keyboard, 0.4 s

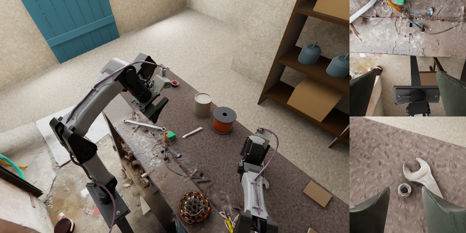R 372 777 530, 50 41 76, 84 0 -55, 46. L -104 558 557, 34 89 29, 64 0 -77, 87. Camera 845, 0 72 70, 100 0 0

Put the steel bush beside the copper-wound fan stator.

R> d2 f10 w4
